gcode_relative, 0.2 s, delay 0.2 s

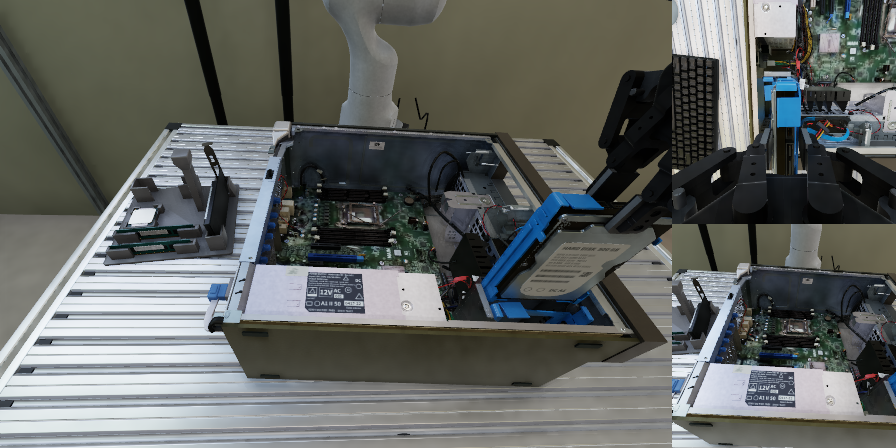R 428 414 304, -1 0 -100, -87 -50 1, 24. Camera 709 295 453, -62 -32 -72, -50 86 5

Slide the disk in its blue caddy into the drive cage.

G91 G1 X-0.9 Y-0.2 Z-18.8 A0.0 B0.0 C0.0 S0.0
